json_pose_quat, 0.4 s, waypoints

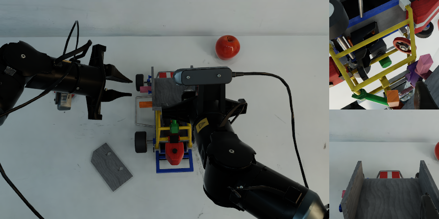R 406 -42 264, 89 6 -45, 7 -100 -1, 21. L 443 105 222, 33 -66 -68, 88 -5 47, 21. Camera 97 23 684, 53 0 -85, -1 -100 0
{"right": {"position": [0.406, -0.042, 0.264], "rotation": [0.022, -0.850, -0.026, -0.526], "gripper": 0.021}, "left": {"position": [0.443, 0.105, 0.222], "rotation": [0.394, 0.720, 0.566, -0.082], "gripper": 0.021}}

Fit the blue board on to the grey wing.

{"right": {"position": [0.342, -0.039, 0.278], "rotation": [0.112, -0.886, -0.091, -0.442]}, "left": {"position": [0.408, 0.135, 0.178], "rotation": [0.237, 0.822, 0.517, -0.014], "gripper": 0.029}}
